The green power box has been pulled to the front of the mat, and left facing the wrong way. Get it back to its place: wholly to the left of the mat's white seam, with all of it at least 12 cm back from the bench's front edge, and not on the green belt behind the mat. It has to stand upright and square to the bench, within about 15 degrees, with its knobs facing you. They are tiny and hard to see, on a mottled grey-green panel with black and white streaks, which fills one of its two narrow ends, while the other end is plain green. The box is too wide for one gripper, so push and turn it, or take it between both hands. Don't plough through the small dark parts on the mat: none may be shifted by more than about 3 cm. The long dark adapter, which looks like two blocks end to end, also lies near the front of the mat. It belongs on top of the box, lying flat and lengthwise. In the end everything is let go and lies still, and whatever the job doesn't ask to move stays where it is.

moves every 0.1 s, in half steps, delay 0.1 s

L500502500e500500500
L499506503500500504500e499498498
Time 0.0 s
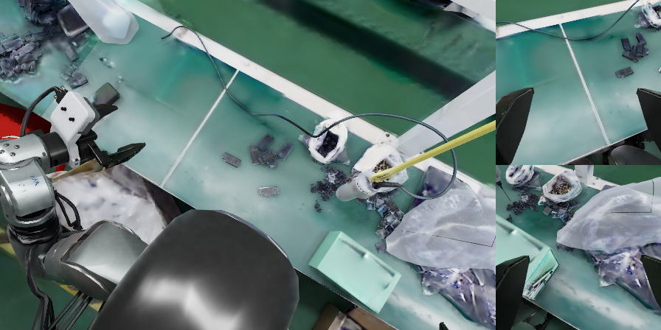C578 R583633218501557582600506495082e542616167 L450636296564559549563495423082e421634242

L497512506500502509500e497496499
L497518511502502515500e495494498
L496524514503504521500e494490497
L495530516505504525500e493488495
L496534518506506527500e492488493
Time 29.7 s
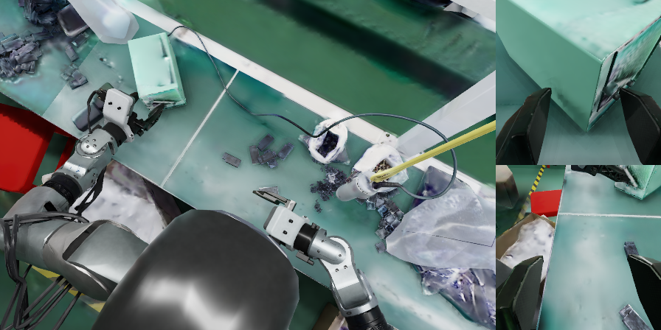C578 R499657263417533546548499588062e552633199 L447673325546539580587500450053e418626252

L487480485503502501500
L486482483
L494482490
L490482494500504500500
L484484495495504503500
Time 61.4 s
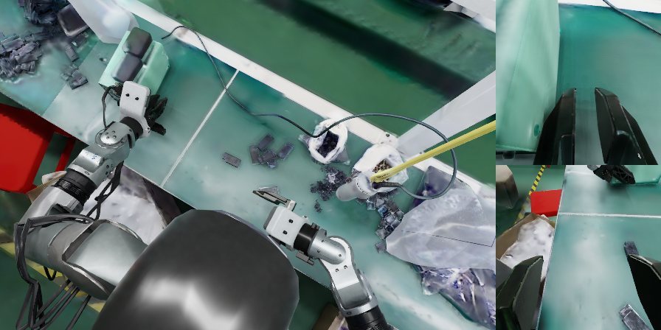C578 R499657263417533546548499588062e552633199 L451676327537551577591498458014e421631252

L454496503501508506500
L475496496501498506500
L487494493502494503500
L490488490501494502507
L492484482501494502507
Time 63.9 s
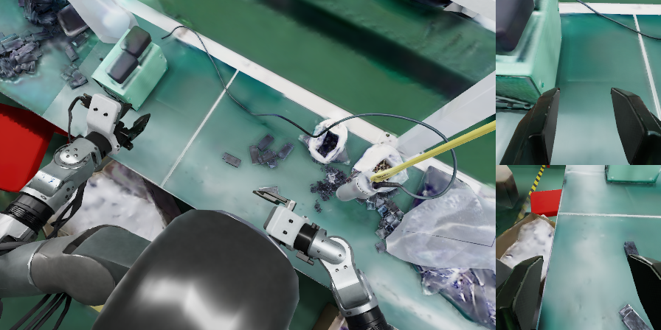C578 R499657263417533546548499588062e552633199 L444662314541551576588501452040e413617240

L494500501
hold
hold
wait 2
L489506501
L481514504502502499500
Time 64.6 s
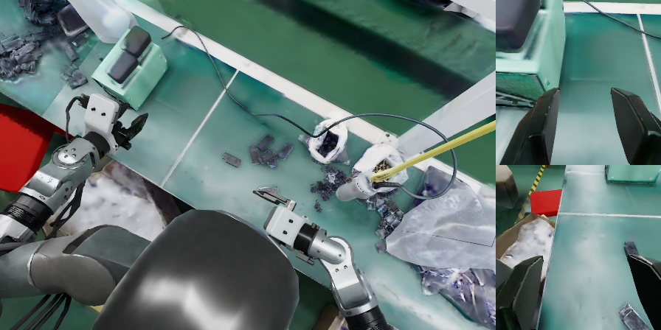C578 R499657263417533546548499588062e552633199 L443662314539552576588502453040e413617240

L483512503
L483514503503502498500
L481516504
L475520505503502498500
L477518504
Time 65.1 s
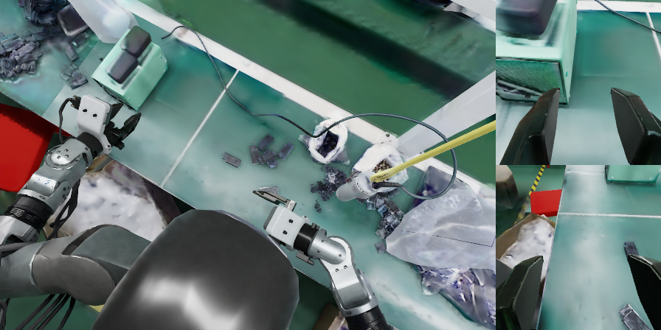C578 R499657263417533546548499588062e552633199 L438665315540549577589501454040e413619239

L478518506503504498505
L477518508503504498505
L475520509504504500500
L476518507
L478518510502504499500
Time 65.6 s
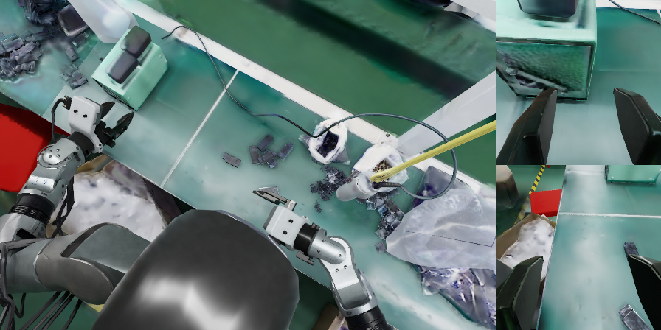C578 R499657263417533546548499588062e552633199 L432669317542546578588501452044e415624242

L479516512
L476518514502504499500
L478518510
L482516517503504501500
L486518520
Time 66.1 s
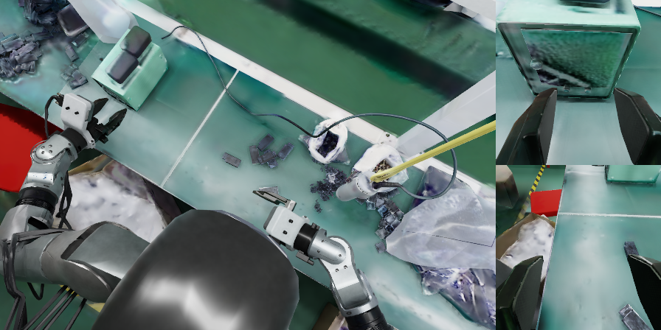C578 R499657263417533546548499588062e552633199 L428671321544543579587500451044e417627245

L488516519502502499500
L495514516
L503508517
L514504520
L517500525
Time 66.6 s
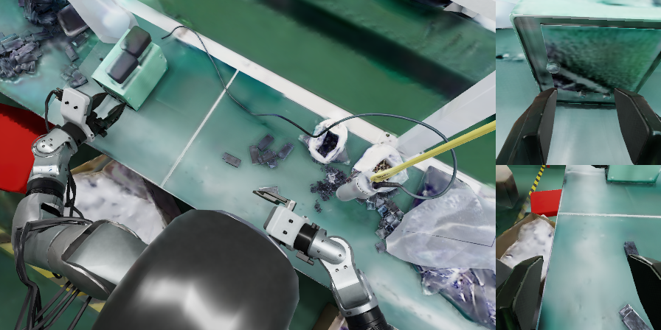C578 R499657263417533546548499588062e552633199 L426674325545542579587500451044e420631251

L517496522
L524488530
L531480538504506500500
L530478536506506499500
L528476537509504500500
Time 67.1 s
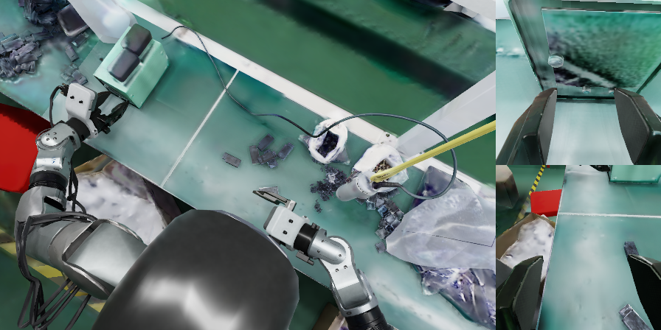C578 R499657263417533546548499588062e552633199 L427676327544546577587499451044e421631253

L532476540509504500500
L524476526509506500500
L513474507508506498500
L508474502510506497500
L505474497508504498500
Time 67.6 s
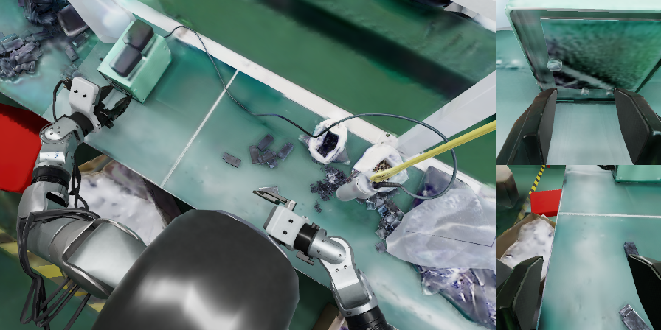C578 R499657263417533546548499588062e552633199 L429674329544545578587500451044e421631254

L497478490
L495478482
L498480492
L502474495503502498509
L500468496502502499509
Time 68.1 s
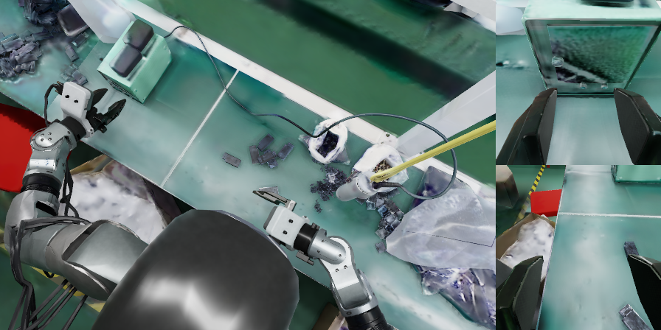C578 R499657263417533546548499588062e552633199 L427671326545543578587501450048e418628250

L500464491502502499505
L501462493
L502468495
L501466497
L500466496
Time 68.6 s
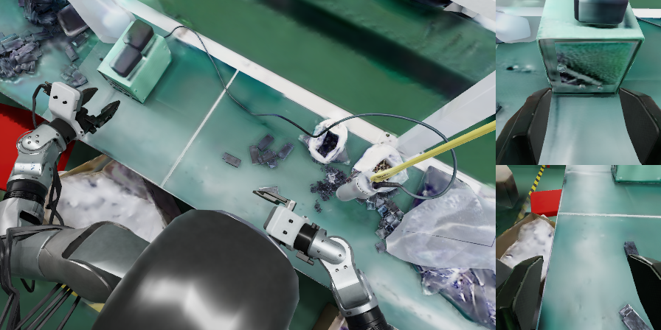C578 R499657263417533546548499588062e552633199 L425665323545543578587501450053e415624247

L498464492
L501472497
L504482502
L505492504
L504496502
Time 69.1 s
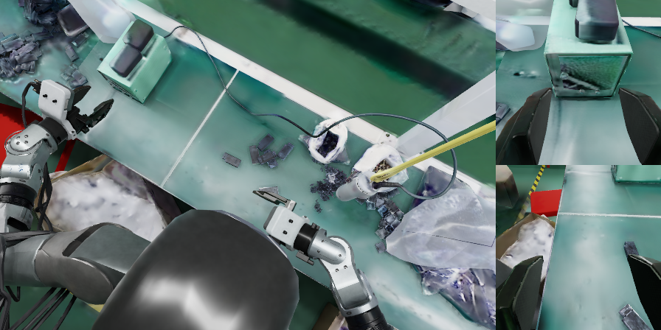C578 R499657263417533546548499588062e552633199 L425660322545542579587501450053e414620244

L504498502
hold
hold
hold
hold
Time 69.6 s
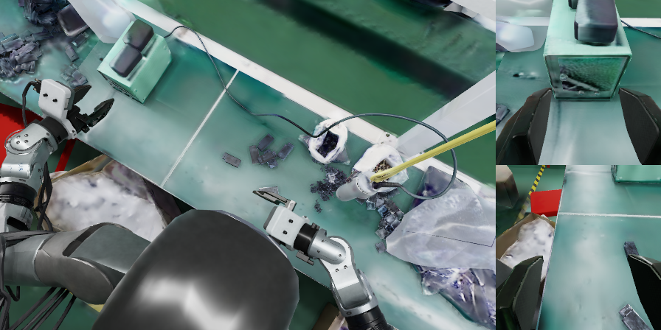C578 R499657263417533546548499588062e552633199 L425660322545542578586501450053e414620244

hold
hold
hold
hold
hold
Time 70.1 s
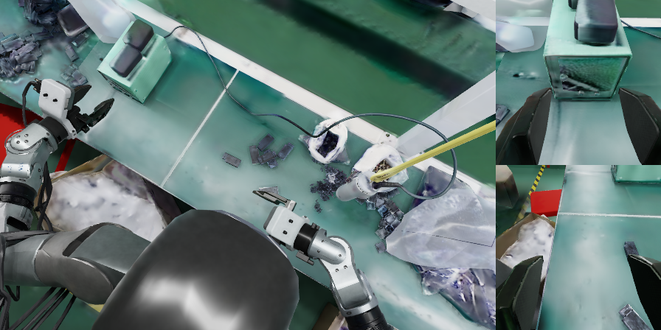C578 R499657263417533546548499588062e552633199 L425660322545542578586501450053e414620245

hold
hold
hold
hold
hold
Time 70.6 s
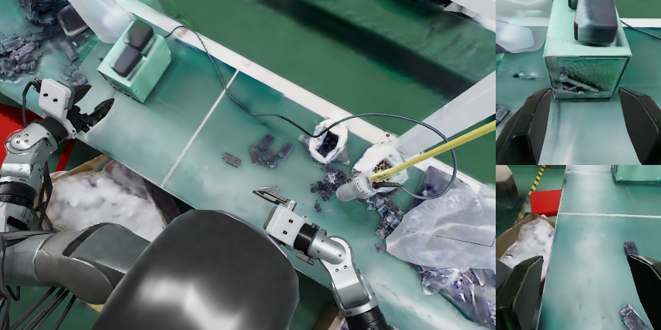C578 R499657263417533546548499588062e552633199 L425660322545542578586501450053e414620245

done
